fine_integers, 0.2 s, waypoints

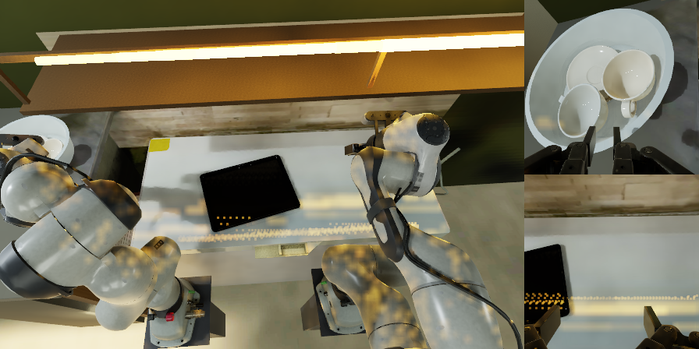R 350 -367 404, 48 1 -88, -1 -100 -2, 88. L 401 753 357, 51 44 -74, 20 -90 -39, 22. Camera -172 -8 1152, 52 -3 -85, -6 -100 0
35021,-36710,40390,-30273,173,-7724,8780,40092,75259,35653,-25724,-1149,-7821,2179

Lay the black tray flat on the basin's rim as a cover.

35022,-36711,40391,-30273,173,-7726,8780,38493,72521,37009,-24668,-1648,-7949,2158
